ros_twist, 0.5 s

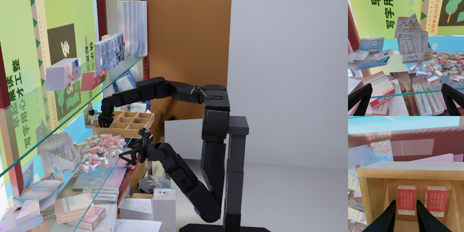R 739 -225 25, 16 8 -98, -9 -99 -10, 29. L 496 280 142, 98 -15 -9, -15 -99 0, 99. Base. Camera 166 1639 806, 8 -94 -34, -100 -9 0

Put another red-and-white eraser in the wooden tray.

right_twist: {linear: {x: -0.019, y: 0.033, z: 0.098}, angular: {x: -0.04, y: 0.03, z: -0.28}}
right_gripper: {position: 0.052}
left_twist: {linear: {x: 0.000, y: 0.000, z: 0.000}, angular: {x: 0.00, y: 0.00, z: 0.00}}
left_gripper: {position: 0.099}
cmd_vel: {linear: {x: 0.000, y: 0.000}, angular: {z: -0.004}}
